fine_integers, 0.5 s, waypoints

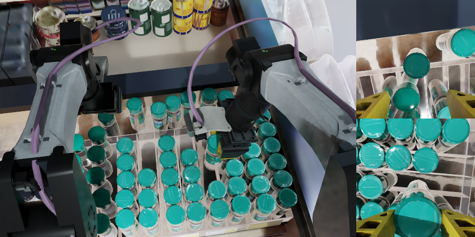R 389 -83 195, -4 33 -94, 100 9 -1, 41. L 521 169 181, 27 -3 -96, -9 -100 1, 56. Camera 106 43 801, 50 -7 -86, -14 -99 0
38940,-8331,19534,-19359,-21094,-3180,4146,52120,16930,18146,30905,-1355,4291,5623

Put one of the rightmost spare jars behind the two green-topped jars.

37711,-7705,19121,-19087,-20803,-3497,2760,51920,16728,16232,30958,-1348,3731,5536
